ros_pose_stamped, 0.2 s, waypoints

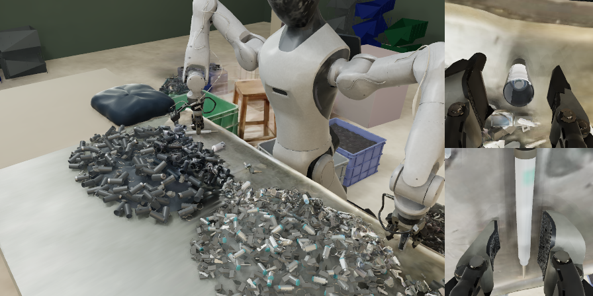R 203 -384 17, 0 0 -100, -53 -85 0, 35. L 207 574 37, -34 -3 -94, -10 99 0, 50. Camera 1087 793 761, -57 -65 -49, -75 66 0
right_pose: {position: {x: 0.2033, y: -0.3838, z: 0.0167}, orientation: {x: -0.961, y: 0.278, z: 0.002, w: 0.001}}
right_gripper: {position: 0.0347}
left_pose: {position: {x: 0.2068, y: 0.5735, z: 0.0373}, orientation: {x: 0.050, y: -0.984, z: 0.008, w: 0.172}}
left_gripper: {position: 0.0502}

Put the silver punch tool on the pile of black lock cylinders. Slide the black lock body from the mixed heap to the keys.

right_pose: {position: {x: 0.2038, y: -0.3844, z: 0.0148}, orientation: {x: -0.961, y: 0.278, z: 0.000, w: 0.000}}
right_gripper: {position: 0.0337}
left_pose: {position: {x: 0.2069, y: 0.5735, z: 0.0355}, orientation: {x: 0.051, y: -0.984, z: 0.009, w: 0.171}}
left_gripper: {position: 0.0493}
